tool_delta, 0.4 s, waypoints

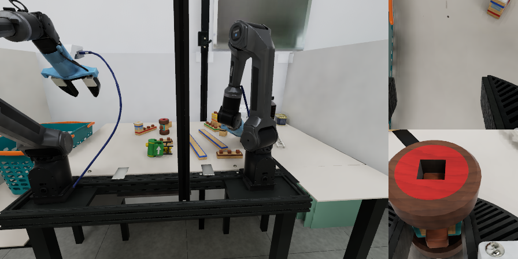R 231 281 795, 47 50 73, 84 0 -54, 31. L -387 83 681, 1 75 66, 100 -1 -1, 59. Camera 318, 0 31 95, 100 0 0

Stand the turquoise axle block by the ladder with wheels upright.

R515505494507497500469 L500500500500500500501
